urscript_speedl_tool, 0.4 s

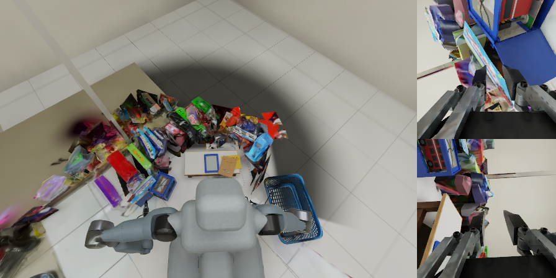R -28 1364 374, -83 0 56, 0 -100 0, 30. L -446 1461 268, -22 37 90, -16 90 -41, 24. Camera 1647, 0 88 47, 100 1 0

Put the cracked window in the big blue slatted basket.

speedl(in_tool([0.000, 0.000, 0.000, 0.00, 0.00, 0.00]), a=5) # right
rq_move(179) # right
speedl(in_tool([0.064, 0.056, 0.030, 0.58, -0.11, -0.40]), a=5) # left
rq_move(198) # left
